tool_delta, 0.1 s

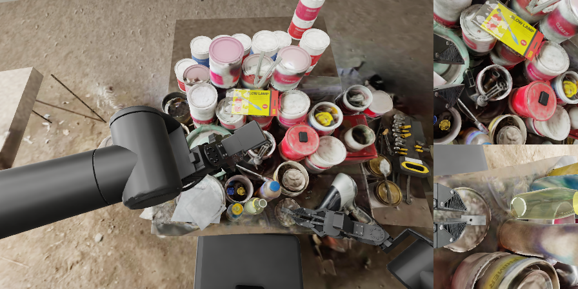R 303 799 23, -66 71 24, 34 0 94, 15. L 56 539 191, 41 81 43, 46 23 -86, 30. Camera 845, 1 94 35, 100 -1 0

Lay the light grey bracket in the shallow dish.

R496501505500500500485 L500500500500500500501
